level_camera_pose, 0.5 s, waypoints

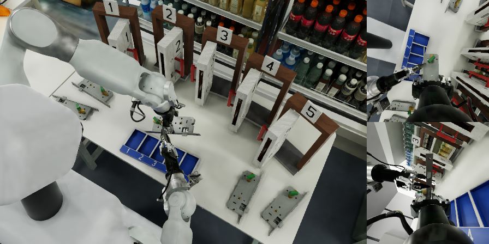R -79 1062 578, -25 -1 97, 39 91 11, 20. L -34 1036 595, 20 97 15, 19 -19 96, 68. Camera 1179, 0 86 51, 100 0 0
R480765394475499597539591511020 L492759399520597515519481596068

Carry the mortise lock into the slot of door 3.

R480765394475499597539591511000 L491759399520597515518481597084
